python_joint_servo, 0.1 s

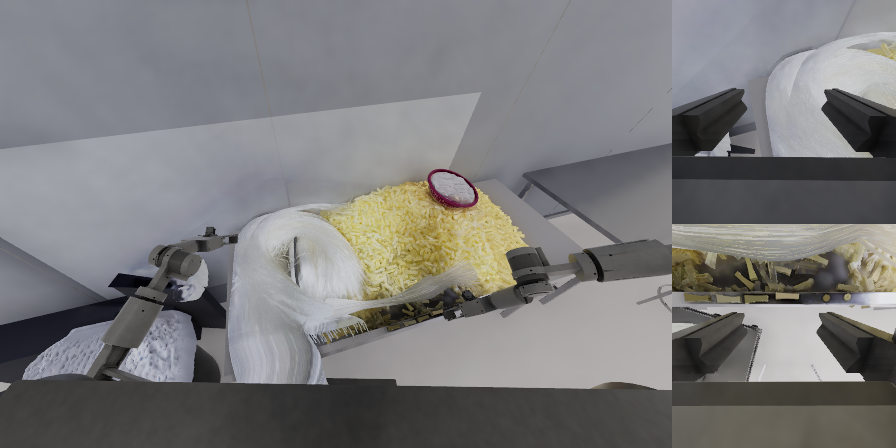R joints 133 -36 1 112 -146 55 75, 428 -415 176, 23 7 -97, 29 -96 0, 71. L joints 77 95 -96 -91 10 56 -17, 698 467 258, 74 -1 -68, 0 -100 1, 74. Torso joints 177. Base. Camera 109 3 990, 67 1 -74, 1 -100 0
right.servo_j([2.326, -0.632, 0.015, 1.951, -2.548, 0.954, 1.314])
right.gripper.move(0.071)
left.servo_j([1.336, 1.662, -1.676, -1.590, 0.173, 0.976, -0.290])
left.gripper.move(0.074)
torso.move(0.177)
base.move(0.000, 0.000, 0.000)

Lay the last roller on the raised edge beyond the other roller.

right.servo_j([2.326, -0.637, 0.017, 1.960, -2.551, 0.967, 1.321])
right.gripper.move(0.073)
